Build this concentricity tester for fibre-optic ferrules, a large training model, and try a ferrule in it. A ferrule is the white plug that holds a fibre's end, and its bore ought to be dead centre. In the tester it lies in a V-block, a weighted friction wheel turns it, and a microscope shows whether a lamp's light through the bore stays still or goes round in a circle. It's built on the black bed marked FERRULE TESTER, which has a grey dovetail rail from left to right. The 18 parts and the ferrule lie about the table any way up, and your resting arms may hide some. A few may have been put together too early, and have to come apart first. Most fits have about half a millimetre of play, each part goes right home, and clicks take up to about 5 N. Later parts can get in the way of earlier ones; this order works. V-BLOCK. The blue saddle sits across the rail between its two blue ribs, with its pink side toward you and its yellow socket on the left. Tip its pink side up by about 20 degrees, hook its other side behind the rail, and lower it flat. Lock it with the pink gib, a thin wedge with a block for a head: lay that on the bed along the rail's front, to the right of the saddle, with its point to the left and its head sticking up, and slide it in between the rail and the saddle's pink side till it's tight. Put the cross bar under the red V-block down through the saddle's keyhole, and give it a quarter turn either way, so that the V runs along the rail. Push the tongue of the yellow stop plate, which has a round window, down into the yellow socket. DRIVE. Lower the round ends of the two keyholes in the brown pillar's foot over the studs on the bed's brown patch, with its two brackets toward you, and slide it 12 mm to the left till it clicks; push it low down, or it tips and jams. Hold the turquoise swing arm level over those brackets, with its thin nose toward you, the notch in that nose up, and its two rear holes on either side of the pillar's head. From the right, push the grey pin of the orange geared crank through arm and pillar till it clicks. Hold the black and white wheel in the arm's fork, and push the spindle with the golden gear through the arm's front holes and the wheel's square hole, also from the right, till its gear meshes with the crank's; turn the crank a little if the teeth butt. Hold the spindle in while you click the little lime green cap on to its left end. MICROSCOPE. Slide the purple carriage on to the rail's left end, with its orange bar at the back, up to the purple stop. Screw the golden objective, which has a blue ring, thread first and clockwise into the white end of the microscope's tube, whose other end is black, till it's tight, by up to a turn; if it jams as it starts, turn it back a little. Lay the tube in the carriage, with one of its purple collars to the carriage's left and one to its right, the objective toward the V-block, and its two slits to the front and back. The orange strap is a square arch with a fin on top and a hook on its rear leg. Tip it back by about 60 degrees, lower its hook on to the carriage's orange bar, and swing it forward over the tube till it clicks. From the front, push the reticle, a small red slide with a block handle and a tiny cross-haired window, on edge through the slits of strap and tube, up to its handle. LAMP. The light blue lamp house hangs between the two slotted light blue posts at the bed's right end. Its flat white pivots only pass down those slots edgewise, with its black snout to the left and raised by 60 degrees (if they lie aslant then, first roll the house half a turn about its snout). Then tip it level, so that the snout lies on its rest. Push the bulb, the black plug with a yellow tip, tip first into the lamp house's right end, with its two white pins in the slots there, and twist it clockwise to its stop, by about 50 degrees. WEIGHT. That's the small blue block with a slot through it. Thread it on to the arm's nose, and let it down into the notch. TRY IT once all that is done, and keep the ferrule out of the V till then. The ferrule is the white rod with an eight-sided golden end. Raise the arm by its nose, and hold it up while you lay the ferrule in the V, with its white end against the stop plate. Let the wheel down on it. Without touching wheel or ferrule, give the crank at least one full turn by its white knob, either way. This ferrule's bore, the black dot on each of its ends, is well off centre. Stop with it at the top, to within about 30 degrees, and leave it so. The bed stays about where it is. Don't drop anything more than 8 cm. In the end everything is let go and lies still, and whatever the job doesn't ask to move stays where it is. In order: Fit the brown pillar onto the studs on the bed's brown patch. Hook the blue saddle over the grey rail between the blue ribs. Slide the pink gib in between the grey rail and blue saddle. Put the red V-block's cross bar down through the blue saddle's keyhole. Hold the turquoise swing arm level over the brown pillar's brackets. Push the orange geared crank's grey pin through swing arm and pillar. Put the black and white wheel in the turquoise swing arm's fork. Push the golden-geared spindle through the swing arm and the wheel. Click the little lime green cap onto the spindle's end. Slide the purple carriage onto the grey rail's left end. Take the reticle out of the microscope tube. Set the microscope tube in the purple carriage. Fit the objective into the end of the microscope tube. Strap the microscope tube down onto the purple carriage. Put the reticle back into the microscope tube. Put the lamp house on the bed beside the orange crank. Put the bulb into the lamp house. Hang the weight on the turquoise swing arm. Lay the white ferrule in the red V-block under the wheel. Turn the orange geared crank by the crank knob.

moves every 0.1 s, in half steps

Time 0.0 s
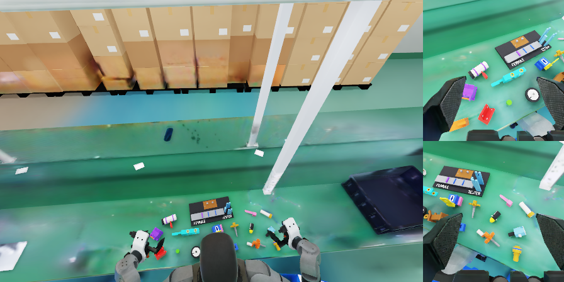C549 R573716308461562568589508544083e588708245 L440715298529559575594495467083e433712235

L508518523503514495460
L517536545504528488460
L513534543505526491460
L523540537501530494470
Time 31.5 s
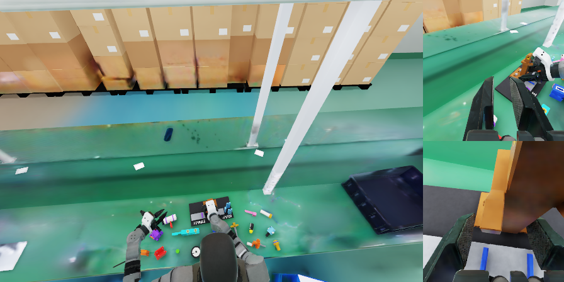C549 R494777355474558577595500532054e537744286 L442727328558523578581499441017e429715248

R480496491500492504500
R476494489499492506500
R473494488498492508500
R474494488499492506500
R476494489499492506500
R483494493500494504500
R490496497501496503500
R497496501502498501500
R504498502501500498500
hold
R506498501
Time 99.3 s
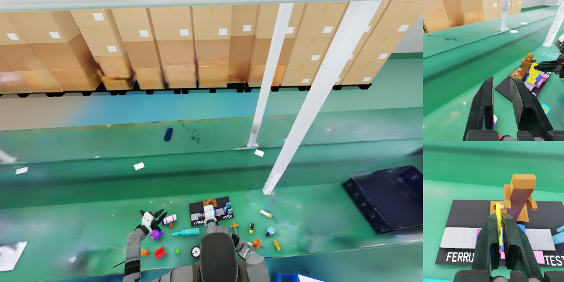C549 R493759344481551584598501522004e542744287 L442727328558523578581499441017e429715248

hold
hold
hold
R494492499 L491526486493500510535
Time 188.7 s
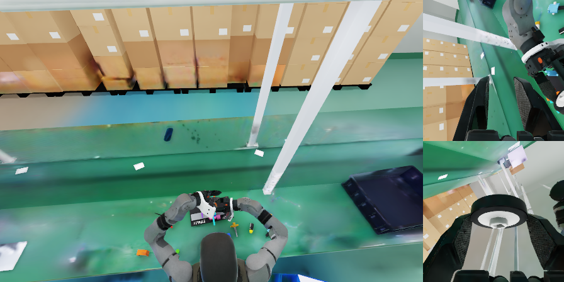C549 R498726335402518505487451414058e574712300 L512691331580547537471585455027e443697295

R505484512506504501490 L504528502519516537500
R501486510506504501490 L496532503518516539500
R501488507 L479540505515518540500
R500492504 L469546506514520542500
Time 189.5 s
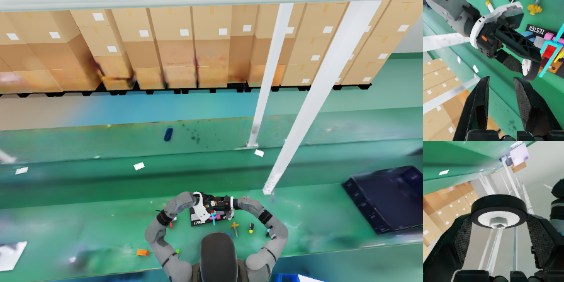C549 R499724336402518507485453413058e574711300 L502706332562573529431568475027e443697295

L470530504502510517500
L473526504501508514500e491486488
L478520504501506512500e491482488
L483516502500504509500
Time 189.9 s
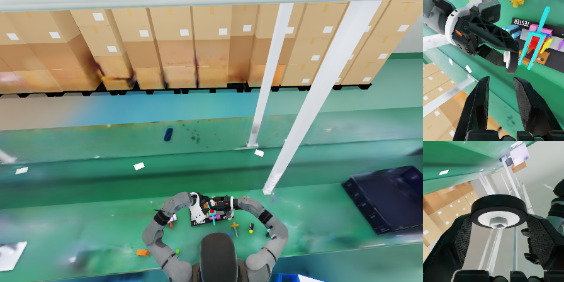C549 R499724336402518507485453413058e574711300 L496711332555578529424562479027e441696293

L494514499498506504500
L493506501498504504500
L495506502
L494506503500502504500e498486495
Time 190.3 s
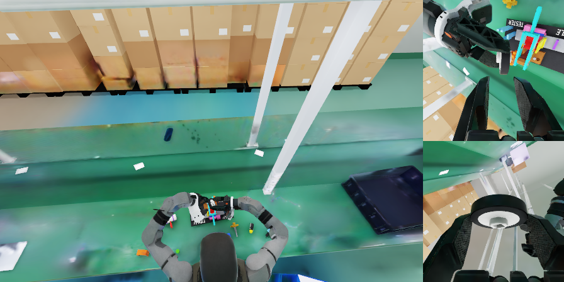C549 R499724336402518507485453413058e574711300 L495713332554580527422559480027e441696292

L495506502e498484495
L493506501498504504500
hold
L504496502
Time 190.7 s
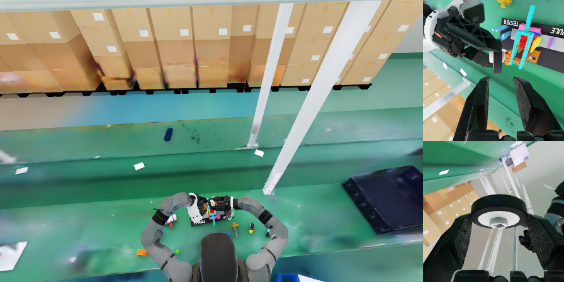C549 R499724336402518507485453413058e574711300 L493715332552581526420557481027e440695292

L506494501
L507494499
L507492499
L507492499
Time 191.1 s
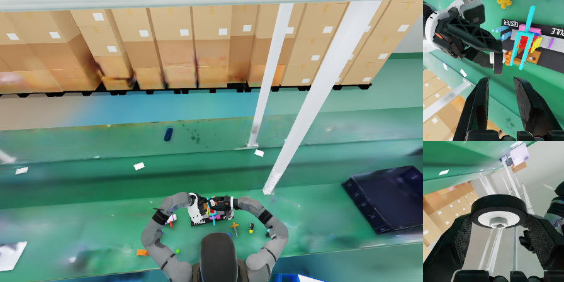C549 R499724336402518507485453413058e574711300 L493715332552581526420557481027e441695292

L504494500
hold
hold
hold
L508514506502500496500
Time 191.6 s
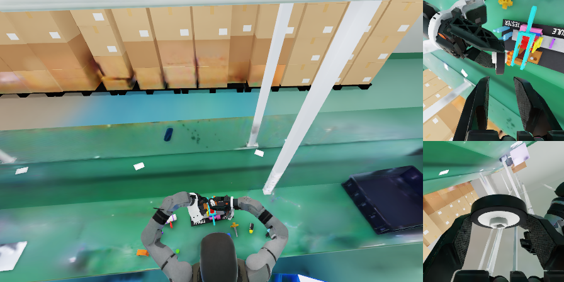C549 R499724336402518507485453413058e574711300 L494714332553581525421558481027e441694292

L515524510500498496500
L512524511
L513522509
L511522508
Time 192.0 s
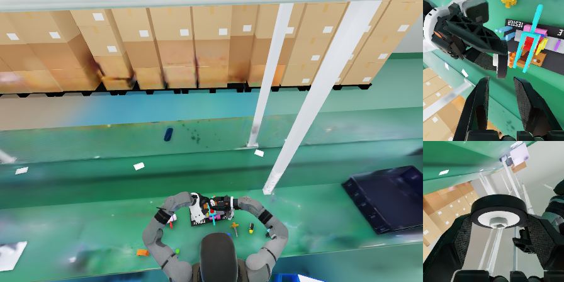C549 R499724336402518507485453413058e574711300 L496718334555580526422560480027e441696293

L511524508
L506516506
L506512506
L506512506
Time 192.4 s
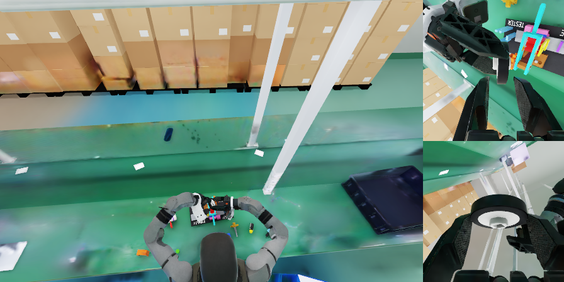C549 R499724336402518507485453413058e574711300 L498720335555580526422560480027e442697294

L506514506
L504514505
L506514506
L505512503
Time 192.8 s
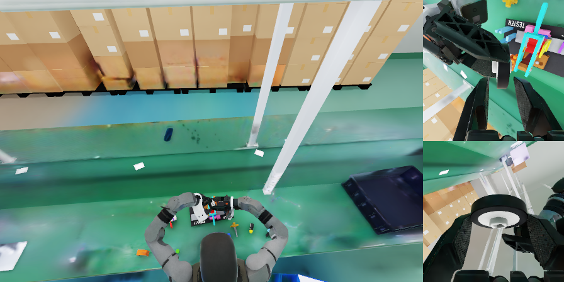C549 R499724336402518507485453413058e574711300 L499722335554580526422559480027e443698295

L503508504503500499474
L501504503503500499474
L499502502502500501487
L499502502502500501489
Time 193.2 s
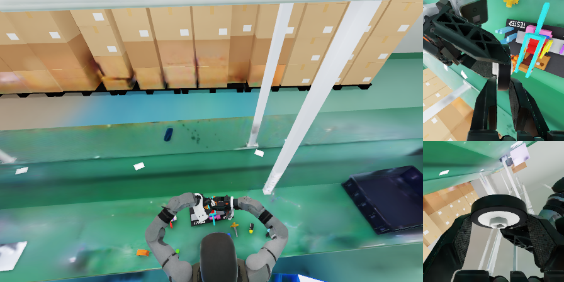C549 R499724336402518507485453413058e574711300 L499722336555580526422560480012e443698295

L500502500502500501490
L500502500502500501490
hold
hold
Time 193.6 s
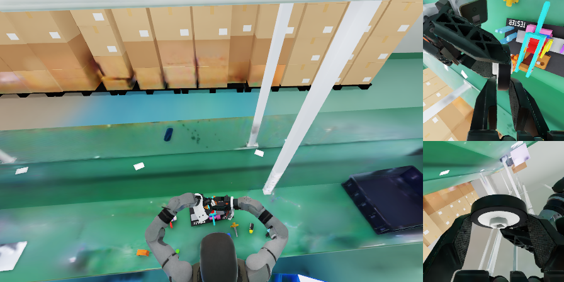C549 R499725336402518507485453413058e574711300 L499722336555579526422560480012e443698295

hold
hold
R498500499499498502514
R498498499499498502512
R498500499499500502511
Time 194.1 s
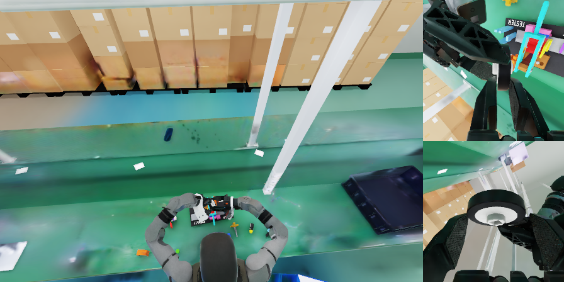C549 R499724336402517506486453413068e574711300 L499723336554580526422560480012e443698295

R502504501
R502504501
hold
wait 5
R513498498
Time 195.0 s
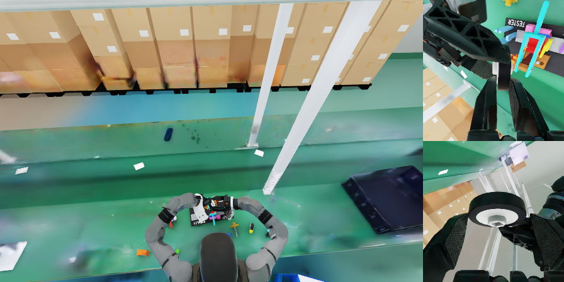C549 R499724336402517507485453413069e575711299 L499723336554580526422560481012e443698295

R524494497499500497500
R532492495
R533490493
R535488494498500504500
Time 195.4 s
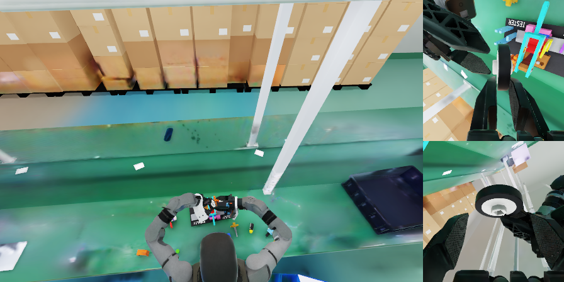C549 R505723336402519508484453413069e578709297 L499723336554580526422560481012e443698295

R535488494494504503500
R528488495483512507460
R523488494474520511460
R520494497469526511465
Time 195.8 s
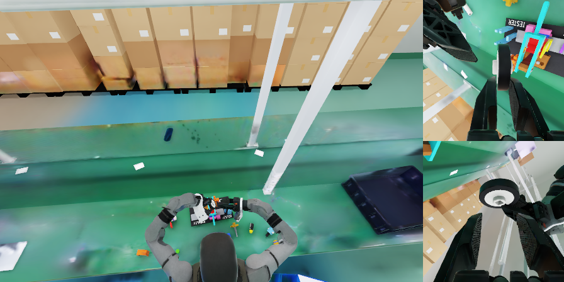C549 R511722336403517515478443421032e581707292 L499723336554580526422560481012e443698295

R518496501467526510484
R517500502466526509494
R520506506465528506500
R522514505464528503500
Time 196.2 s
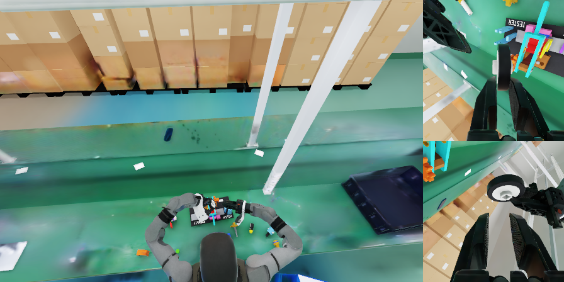C549 R515724337406518528468428439022e584706288 L499723336554580526422560481012e443698295

R522516505464528503500
R523520503464526503500
R523522503463526501500
R524526502462526500500
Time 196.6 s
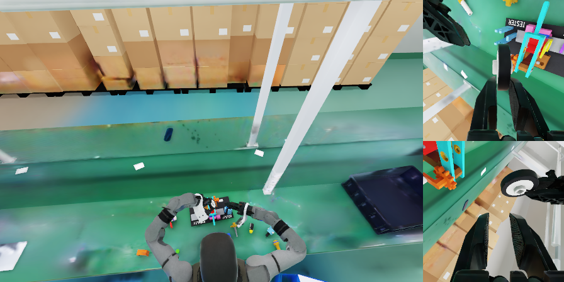C549 R519727337411525539460417462022e586704284 L499723336554580526422560481012e443698295

R523532499460526499500
R525536495460524499500
R524536493460522499500
R525538491458522498500
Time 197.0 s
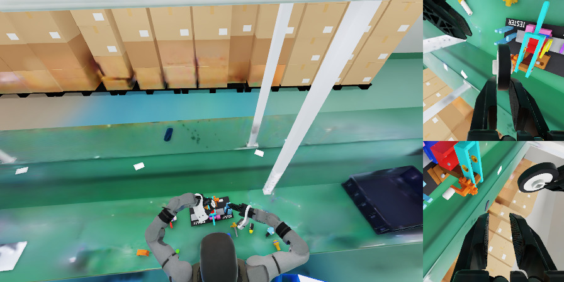C549 R523732337418536544455412487022e587701282 L499723336554580526422560481012e443698295

R525540488456522497500
R524540485456522497500
R525540484455520499500
R524540481455520499500
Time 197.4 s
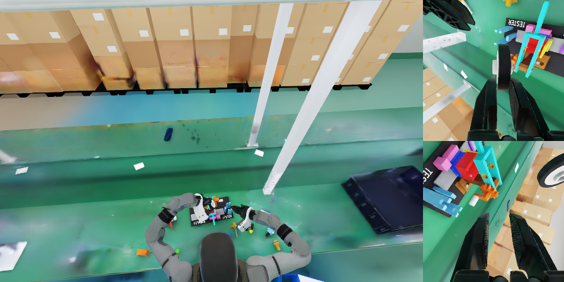C549 R527738335424548544454413515022e587700281 L499723336554580526422560481012e443698295

R525542479455520499500
R525544479455520499500
R522544480454518500500
R523546483454520500500
